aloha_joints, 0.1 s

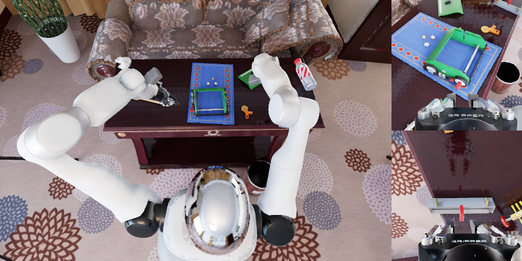R joints -117 -85 37 63 56 -25 -73, 583 -362 91, -8 -53 -84, 99 -17 1, 29. L joints 88 56 -44 -101 -105 19 37, 517 164 171, 31 -49 -82, -85 -53 0, 23. Camera -84 43 1054, 46 2 -89, 6 -100 1
[1.540, 0.970, -0.761, -1.768, -1.828, 0.331, 0.640, 0.23, -2.039, -1.482, 0.653, 1.103, 0.982, -0.431, -1.276, 0.28]

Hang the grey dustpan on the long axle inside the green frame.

[1.540, 0.970, -0.761, -1.768, -1.828, 0.331, 0.640, 0.23, -2.038, -1.479, 0.662, 1.105, 0.981, -0.435, -1.276, 0.27]
